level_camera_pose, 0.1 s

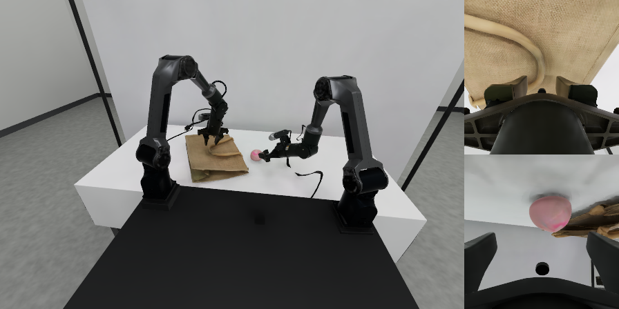R 175 504 830, -50 48 72, -82 1 -58, 99. L -105 476 876, -23 94 26, -92 -12 -37, 43. Camera 577, 0 53 85, 100 0 0
R544626457450548572418501442099 L474619469477594526408488463043

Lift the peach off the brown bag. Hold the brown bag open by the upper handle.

R542627457447546571420499441099 L475619469477594526408488463042
